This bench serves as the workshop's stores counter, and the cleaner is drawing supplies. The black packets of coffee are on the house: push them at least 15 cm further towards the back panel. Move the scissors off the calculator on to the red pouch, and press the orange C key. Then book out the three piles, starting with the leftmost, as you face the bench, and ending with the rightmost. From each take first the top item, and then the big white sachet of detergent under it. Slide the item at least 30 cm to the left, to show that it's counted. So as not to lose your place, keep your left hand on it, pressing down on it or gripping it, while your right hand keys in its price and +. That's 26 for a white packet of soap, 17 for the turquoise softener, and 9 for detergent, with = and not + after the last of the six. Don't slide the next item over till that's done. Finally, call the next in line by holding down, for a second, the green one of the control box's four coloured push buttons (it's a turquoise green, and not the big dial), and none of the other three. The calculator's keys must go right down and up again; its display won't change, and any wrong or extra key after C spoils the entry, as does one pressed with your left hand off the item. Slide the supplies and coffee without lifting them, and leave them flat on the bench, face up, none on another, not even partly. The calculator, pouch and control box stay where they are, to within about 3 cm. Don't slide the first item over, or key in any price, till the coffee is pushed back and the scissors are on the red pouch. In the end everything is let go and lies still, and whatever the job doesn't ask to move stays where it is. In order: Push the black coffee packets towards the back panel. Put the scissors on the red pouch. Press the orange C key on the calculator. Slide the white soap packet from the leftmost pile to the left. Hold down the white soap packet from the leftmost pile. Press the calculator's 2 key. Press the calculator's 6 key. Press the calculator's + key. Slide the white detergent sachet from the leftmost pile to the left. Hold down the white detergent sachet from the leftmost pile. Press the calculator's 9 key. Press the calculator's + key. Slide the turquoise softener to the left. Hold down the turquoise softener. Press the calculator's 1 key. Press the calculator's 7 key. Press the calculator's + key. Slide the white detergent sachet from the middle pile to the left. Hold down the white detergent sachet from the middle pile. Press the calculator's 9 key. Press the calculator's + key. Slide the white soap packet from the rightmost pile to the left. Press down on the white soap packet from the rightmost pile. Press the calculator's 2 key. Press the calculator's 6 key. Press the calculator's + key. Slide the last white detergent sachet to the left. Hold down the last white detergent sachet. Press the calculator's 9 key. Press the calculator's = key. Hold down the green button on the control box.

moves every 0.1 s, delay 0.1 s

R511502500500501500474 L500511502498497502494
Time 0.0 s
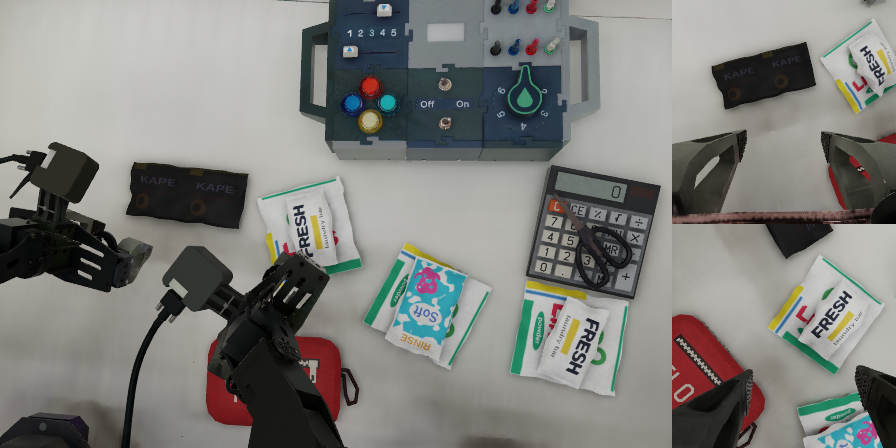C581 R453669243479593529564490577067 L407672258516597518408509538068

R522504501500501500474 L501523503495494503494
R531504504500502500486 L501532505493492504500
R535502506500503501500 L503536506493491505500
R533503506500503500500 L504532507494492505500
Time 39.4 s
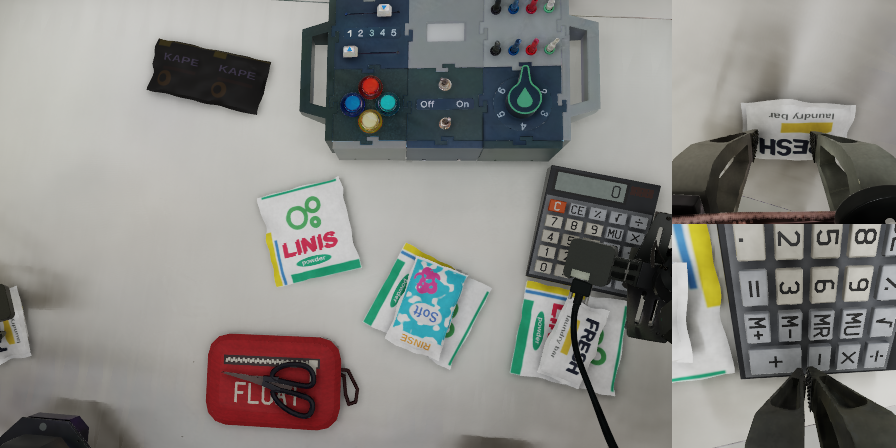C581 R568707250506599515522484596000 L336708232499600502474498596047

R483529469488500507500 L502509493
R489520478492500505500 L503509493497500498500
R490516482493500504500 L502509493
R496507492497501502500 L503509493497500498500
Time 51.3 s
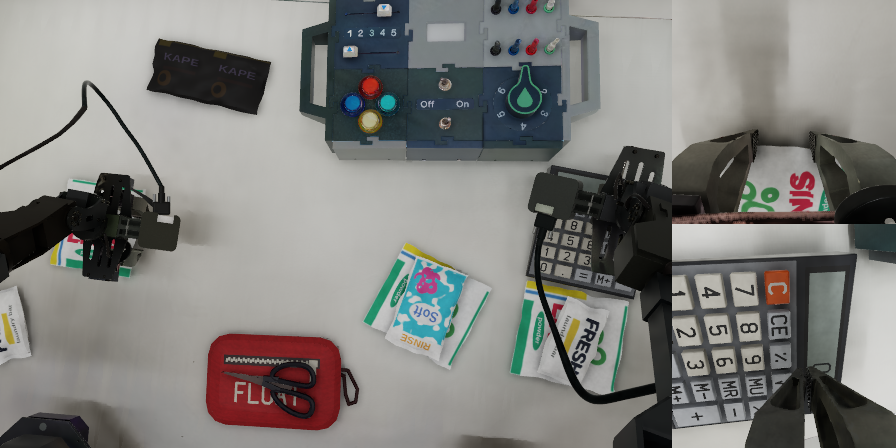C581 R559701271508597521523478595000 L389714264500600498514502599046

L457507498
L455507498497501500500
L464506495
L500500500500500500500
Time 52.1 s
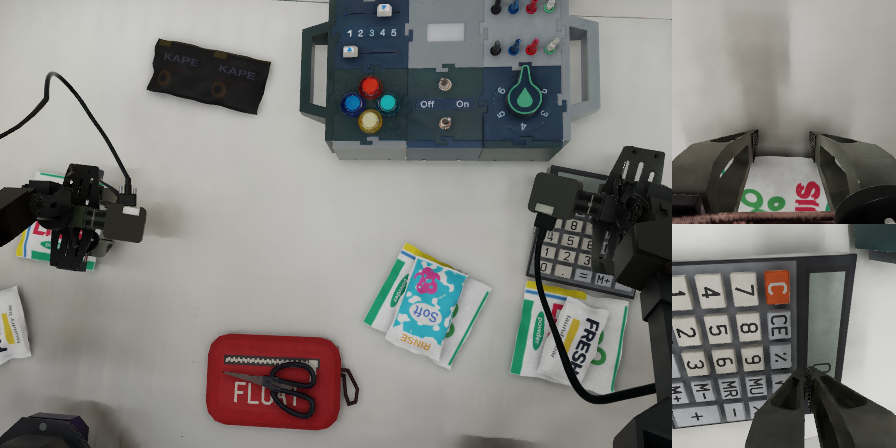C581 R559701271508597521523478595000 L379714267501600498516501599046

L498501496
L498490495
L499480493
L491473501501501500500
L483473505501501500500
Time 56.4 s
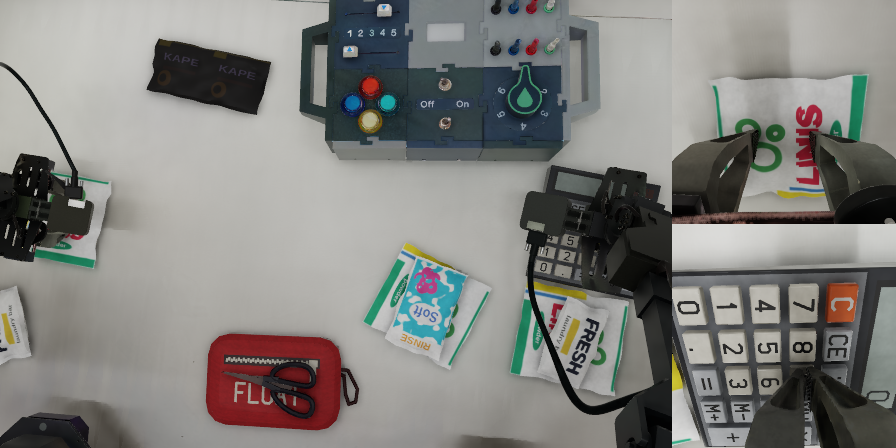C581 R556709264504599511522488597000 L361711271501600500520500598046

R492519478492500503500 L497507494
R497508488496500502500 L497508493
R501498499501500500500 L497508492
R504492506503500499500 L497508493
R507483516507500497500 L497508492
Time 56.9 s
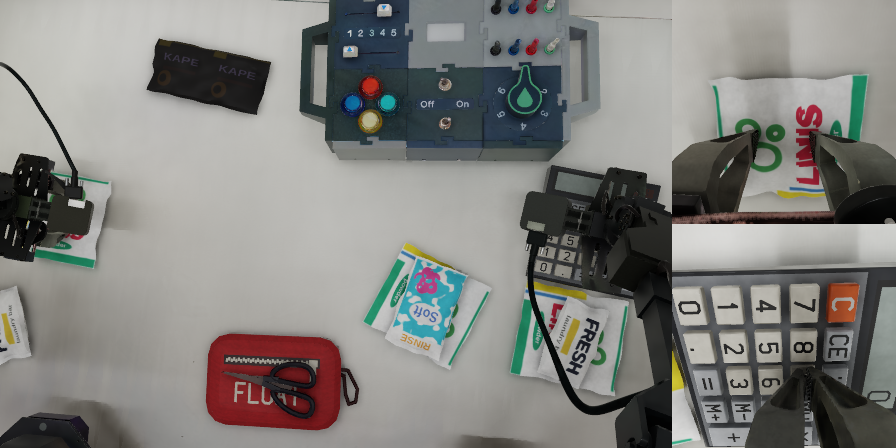C581 R556709264503599511523489597000 L361711271501600500520500598046

R511473525511501496500 L497508493
R512472526511500496500 L497507494
R517482505507501497500 L497508493
R523491484504501498500 L497508493
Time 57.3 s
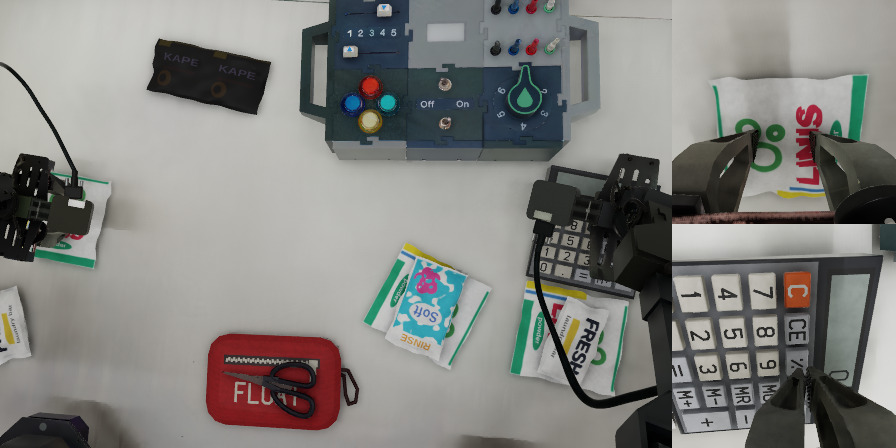C581 R559704269507598519522480596000 L361711271501600500520500598046

R526497473502501498500 L497508493
R526499469 L497508493
R525500467502501499500 L497508492
R512508466497501501500 L497508493
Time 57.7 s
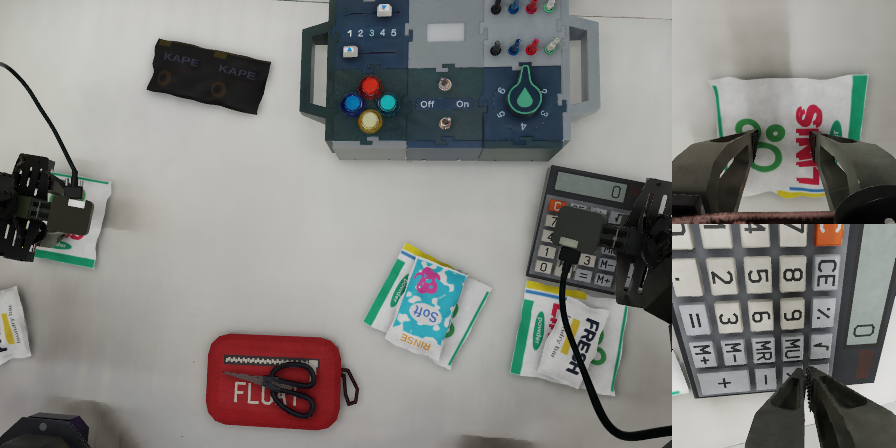C581 R567703260509597521521478595000 L361711271501600500520500598046

R500516466493502504500 L497508493
R491520469491499505500 L497508493
R486525468489499506500 L497508493
R484529466487499507500 L497508493
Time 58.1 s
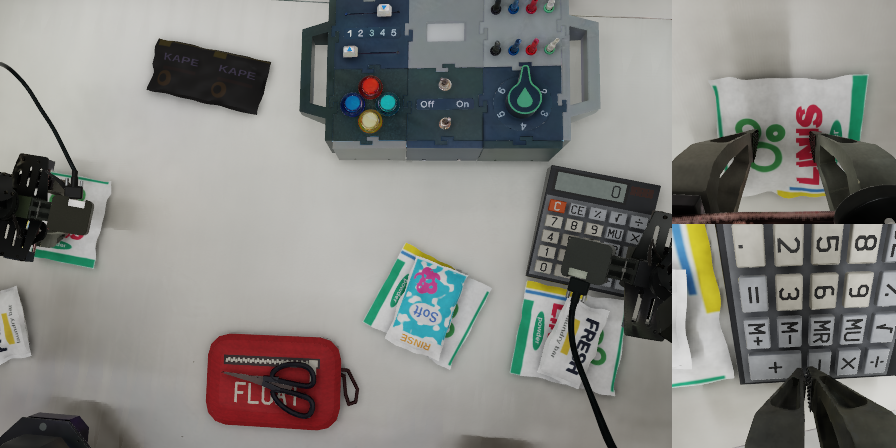C581 R568708250506599515523484596000 L361711271501600500520500598046

R484526468488499507500 L497508493
R488519477492499505500 L497508493
R489516480493500504500 L497508492
R496506490497500502500 L497508492
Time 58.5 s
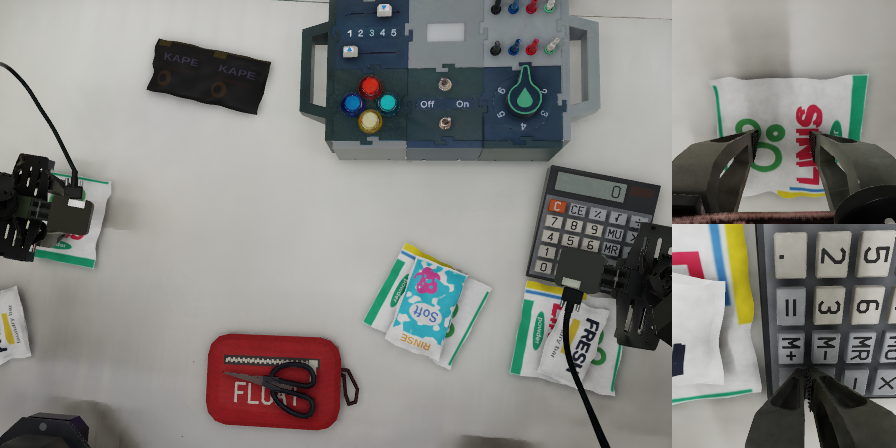C581 R566711247503599510522489597000 L361711271501600500520500598046

R502498500501501499500 L496508493
R505492507504501498500 L496508493
R511483517507501496500 L497508493
R516475524510501494500 L497508493
R517474526511501494500 L497508493
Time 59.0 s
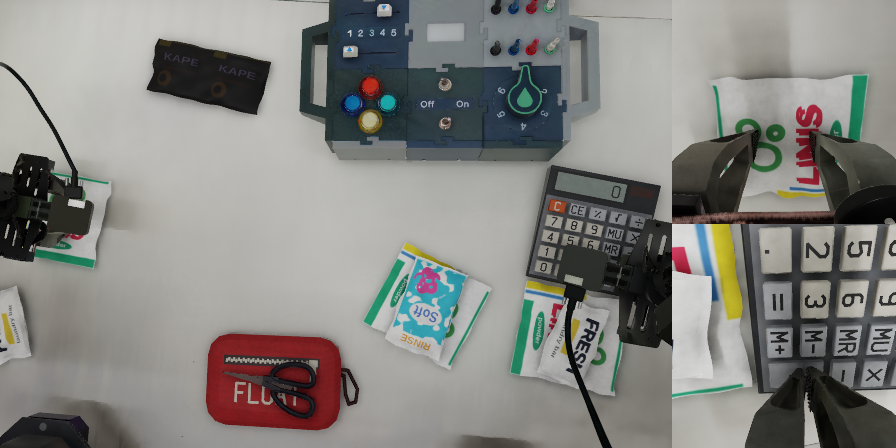C581 R568708250505599514523485596000 L361711271501600500520500598046

R504476514507501496500 L496494495499500500500
R494478501503501499500 L496478499501500500500
R489482495 L496474501502500501500
R476489489498501501540 L495475503502497500500
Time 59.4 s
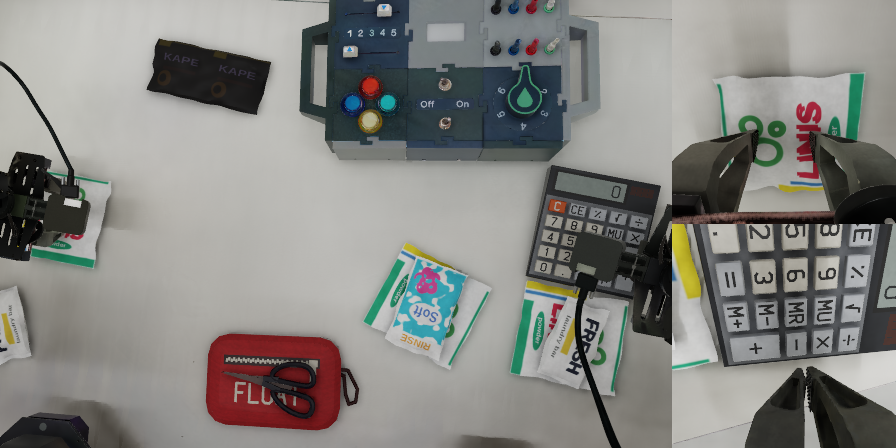C581 R570701254510597521524477594000 L361708271500600501521499598046

R466492486496501501540 L496481504502495500500
R462494484495500502540 L496483505502494499500
R461496483495500502522 L497489500501491498460
R462498481495501502509 L497493496500487497460
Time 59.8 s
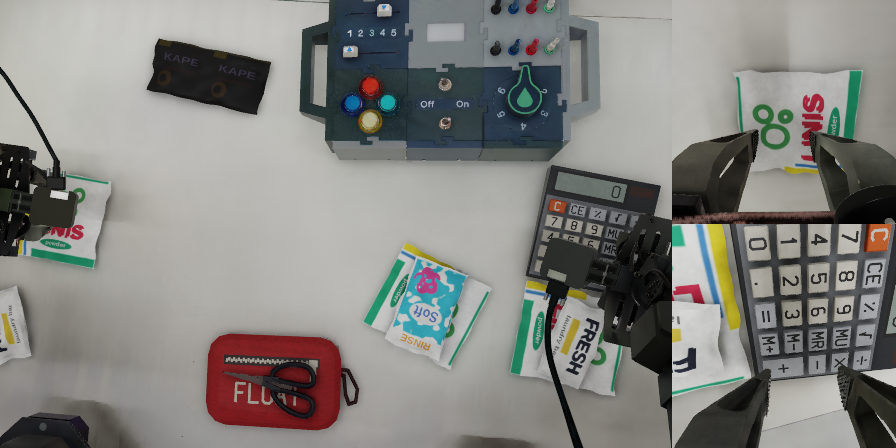C581 R560698250508598517527481594046 L361702273501600503517497598039

R460500480495501502500 L498496492499486497468
R471501485496500501500 L497498492499489498488
R471501484496499501500 L498498492499489498500
R467501482496501502500 L499497494500488497500
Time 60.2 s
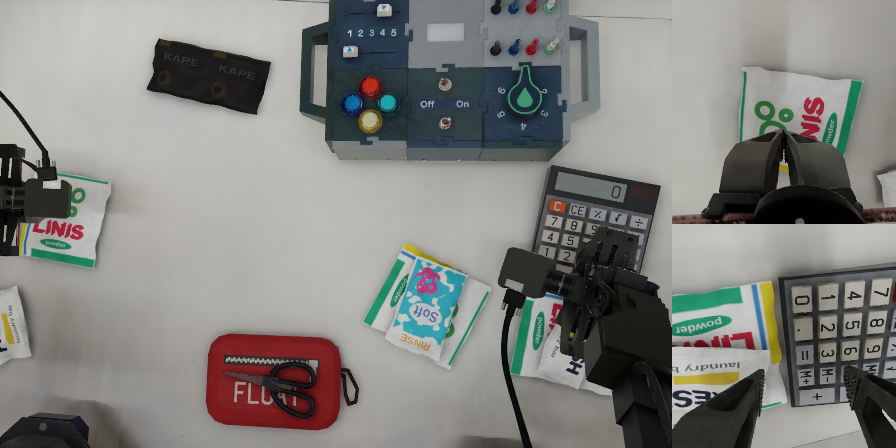C581 R548698245507599512529486595051 L361700273503600503504496600000

R460500480495501502500 L498497494500486497500
R471500486496500501500 L498498494499489497500
R471501484496500501500 L498498495500489497500
R468501481495501501500 L498497495500488497500
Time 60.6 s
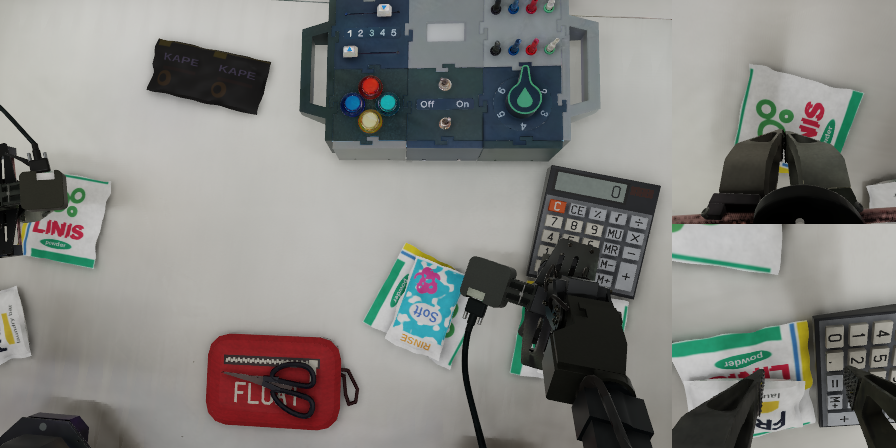C581 R537698241505600508532491594051 L362699273505600505491496600000

R461501479494500502500 L498496496500486497500
R472501485496499502500 L499498495499490498500
R475503484496500501500 L499498495500490498500
R476503484496501501500 L498497495500488497500
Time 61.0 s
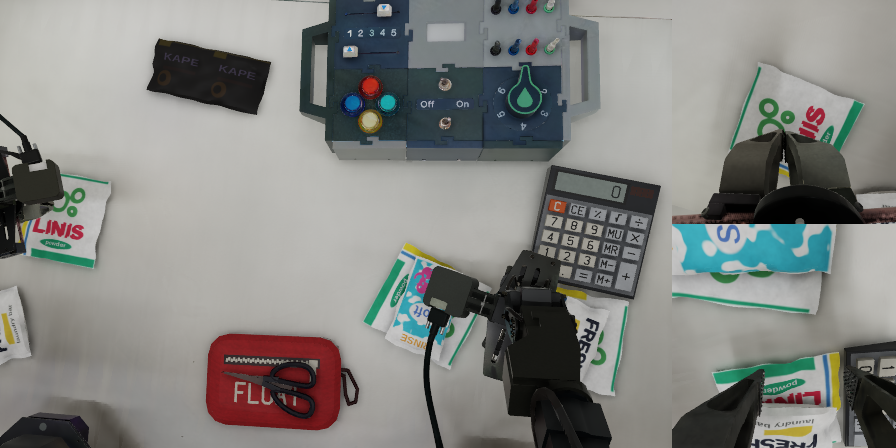C581 R526698236503600504534495594051 L362698273507600506479496598000

R474503484496500501500 L498497496500488497500
R478503486497500501500 L498498495499490498500
R485503488497500501500 L498499495499492498500
R487504493 L500500495499491498500
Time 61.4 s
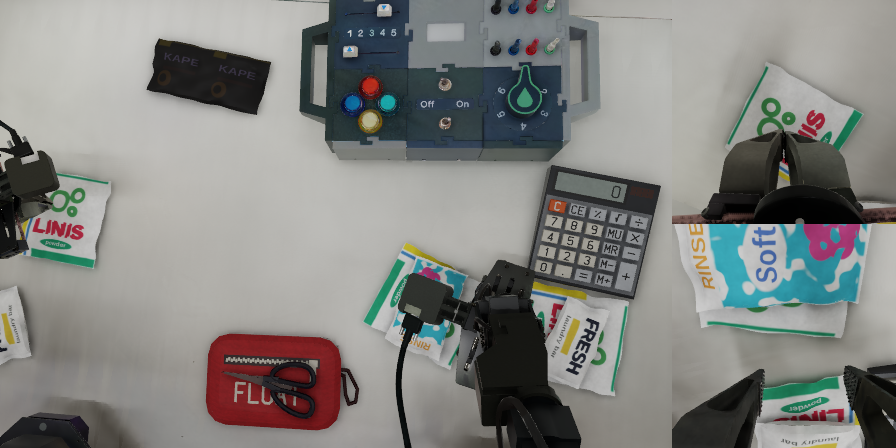C581 R518698233501600501535499594051 L362698273509599507468496595000

R489505494 L499500494499489498500
R489506495 L499500494499489498500
R490507495 L499501495499491498500
R492507495499500500500 L498501495499492498500
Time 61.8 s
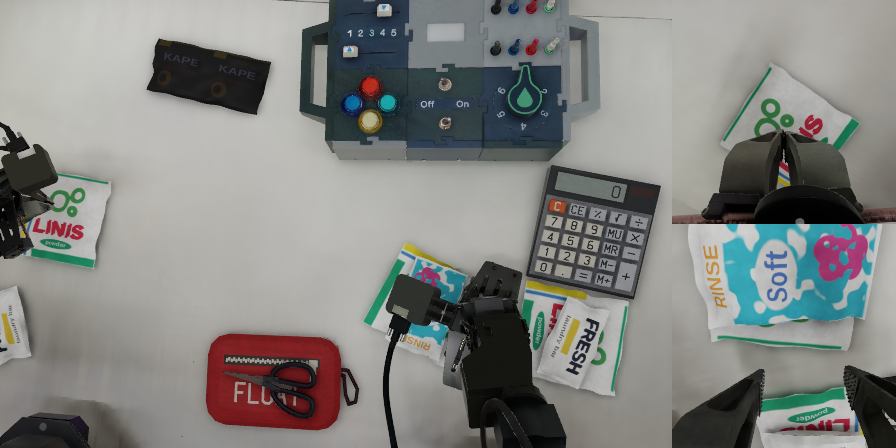C581 R515699233501600501535499594051 L363698273510599508459497591000

R495505496 L499501495500487497500
R497505494 L500502495499482496500
R498504494 L502503495499479495500
R499504493 L502503495499478495500
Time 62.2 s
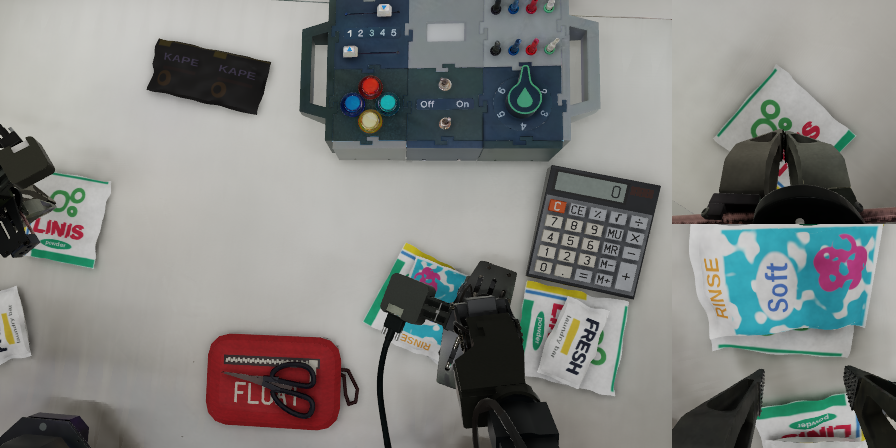C581 R513699233501600502536498593051 L364698273512599509445499583000

R499504494 L501503495499486497500
R499504494 L499502495499493499500
R499503495 L498501495499497499500
R499502497 L498501495
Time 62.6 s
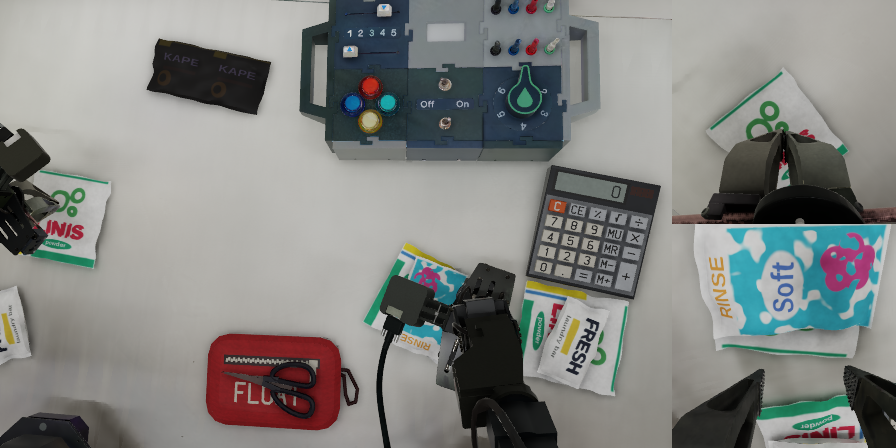C581 R513700232501600501536499593051 L365699272514598511433501575000

R500501499 L498501495
L497501495
L498501495
L499500497
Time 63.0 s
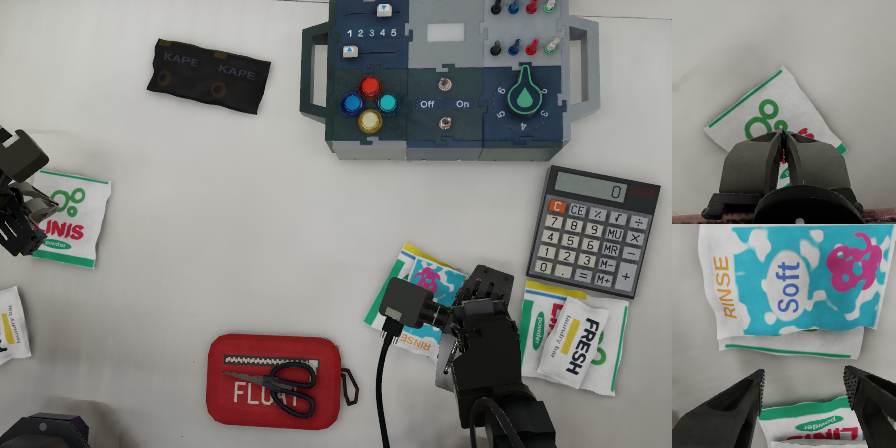C581 R513700232501600500536500593051 L364699272514598510433502574000

hold
hold
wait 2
R499509500
R498519501
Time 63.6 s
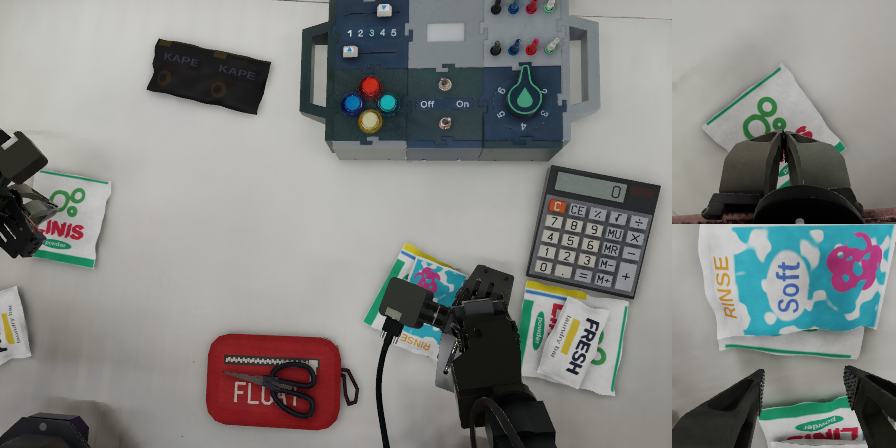C581 R513701232501600500536500593051 L364699271514598510432502573000

R498522502
R498520501
R488511508
R478503515502499501500
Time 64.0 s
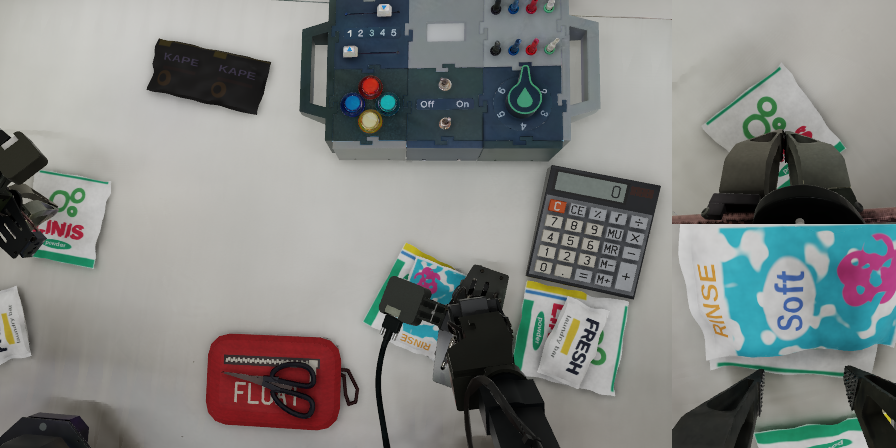C581 R512708232501600499536500593051 L364699271514598510432502573000

R470498519503496501500
R468498518502495501500
R466499517501493500500
R465499516501493500500
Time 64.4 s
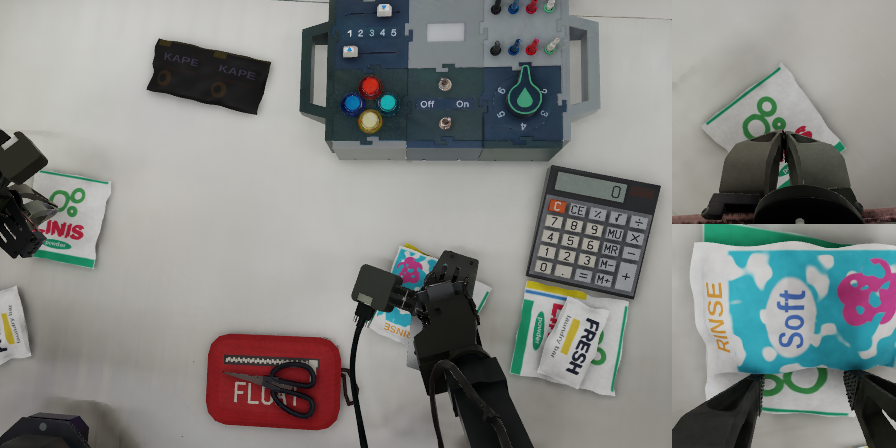C581 R503708237500600501532499595051 L364699271514598510432502573000

R462501516502491501500
R461502516502491501500
R459504515501492501500
R457504514501492501500
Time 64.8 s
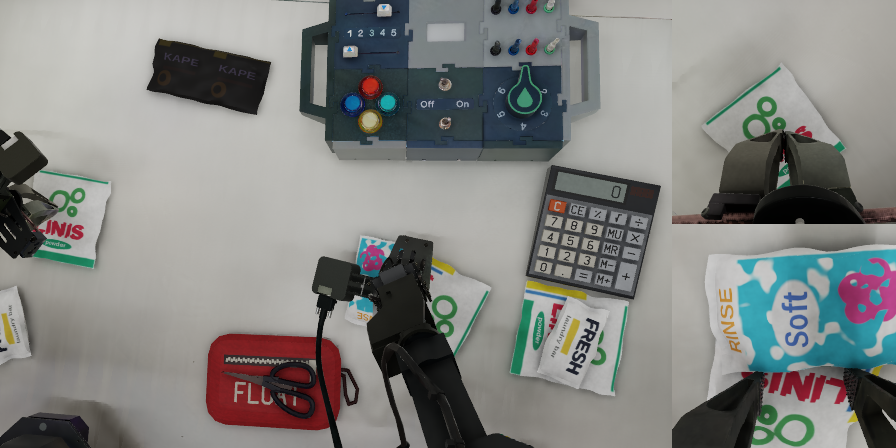C581 R490709242500600501522499597051 L364699271514598510432502573000

R468502511501494501500
R467500511502495501500
R464499511502494501500
R460498510502493501500
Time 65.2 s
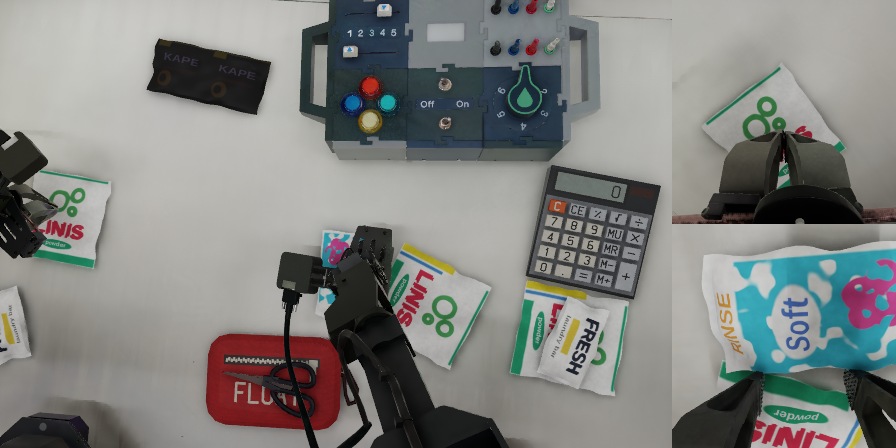C581 R479711245500600501515499599051 L364699271514598510432502573000

R457497510502492501500
R456495509502493501500
R455494509502493501500
R454494507501493501500
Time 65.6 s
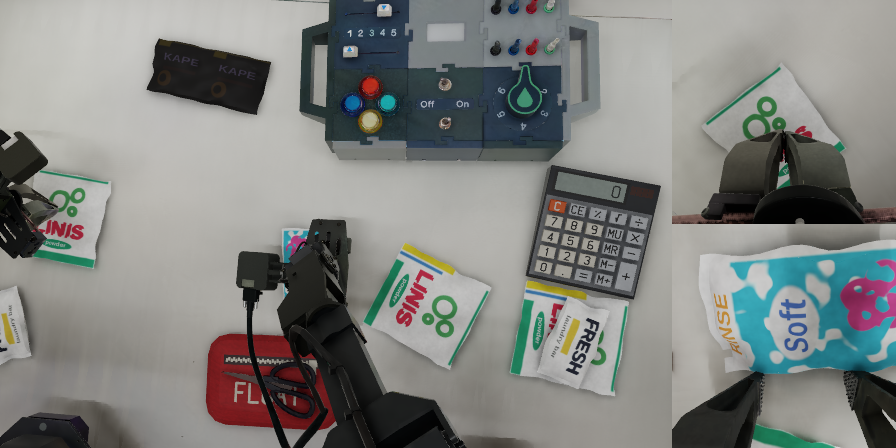C581 R465712248500600501506499600051 L364699271514598510432502573000

R453493508502493502500
R454493506502493502500
R454492505502494502500
R453492504502494502500
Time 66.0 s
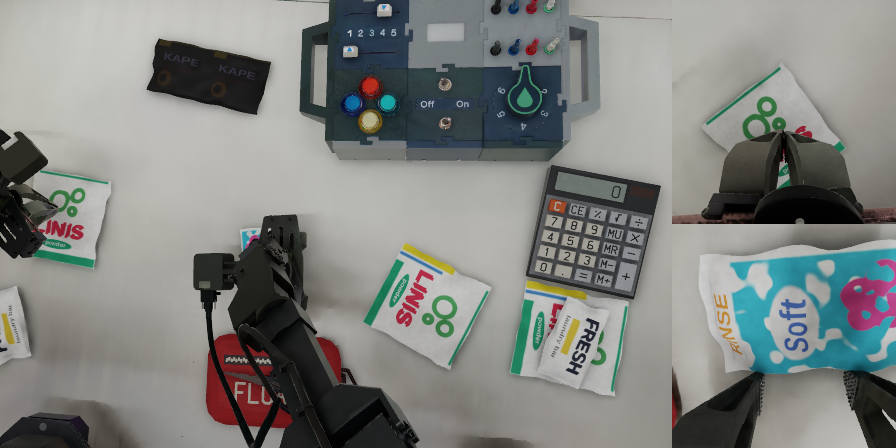C581 R451712249500600501498499600051 L364699271514598510432502573000

R455492503501495502500
R454491502502495502500
R454491501502495502500
R458490501502495502500
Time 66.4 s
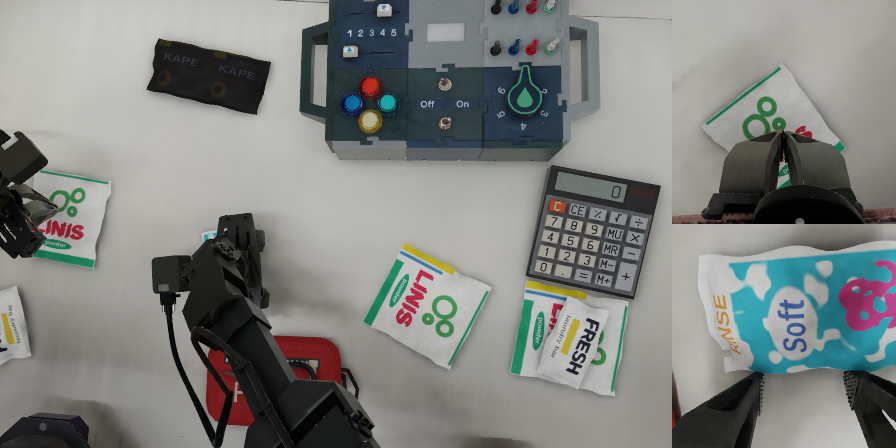C581 R437711250500600501491499600051 L364699271514598510432502573000

R458489500502495502500
R455488501502495503500
R462489501501497503500
R460488499502496503500
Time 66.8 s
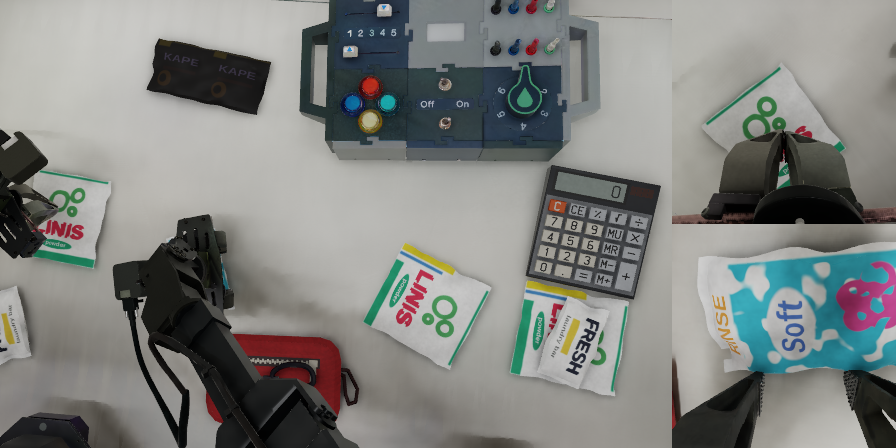C581 R424711249500600501485499599051 L364699271514598510432502573000

R458488498502496503500
R466487499502497503500
R465487498502497503500
R462486499502497503500
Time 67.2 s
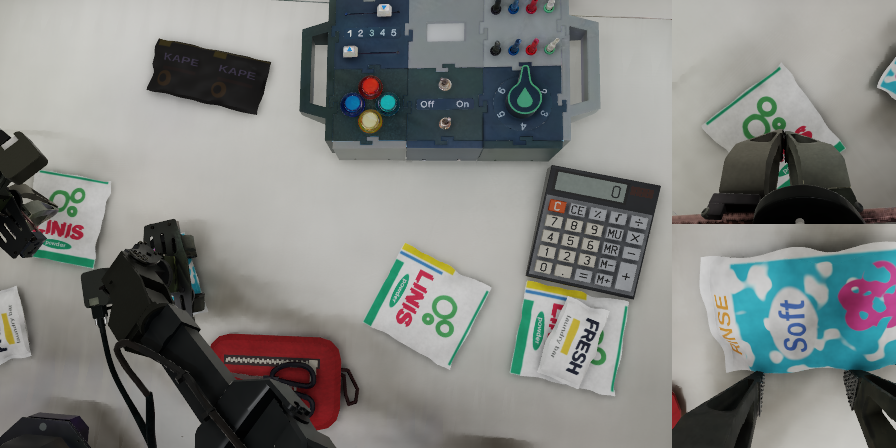C581 R413711248499600502481498598051 L364699271514598510432502573000

R463486498502497503500
R466486497501498503500
R480471500502499503500
R493457502502500503500
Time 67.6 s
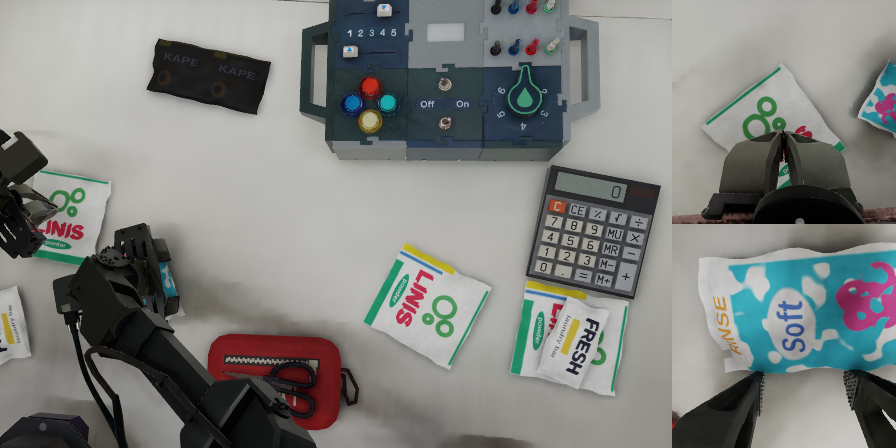C581 R405711246499600501478498598051 L364699271514598510432502573000

R496457505503501504500
R506453509504502505500
R517454511504503505500
R523453514505504505500
